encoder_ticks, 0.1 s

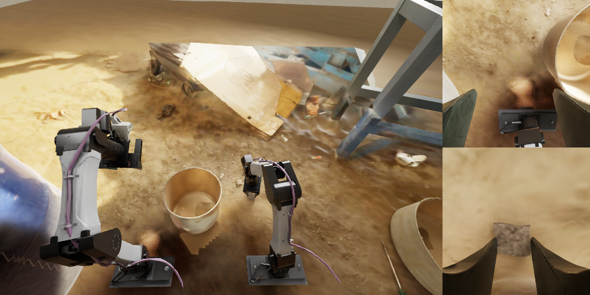R joints 11 122 71 -35 12 26, 347 -215 22, 11 -19 -97, -28 -95 16, 37. L joints 11 86 111 -86 6 10, 278 305 389, 49 0 -87, -1 -100 0, 87. Camera -104 -23 923, 66 -2 -75, -1 -100 2
2172,3437,2861,1651,2188,2343,37,2173,3021,3308,1065,2112,2164,87

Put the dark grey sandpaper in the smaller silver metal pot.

2181,3282,2881,1628,2174,2351,31,2173,3021,3308,1065,2112,2164,87
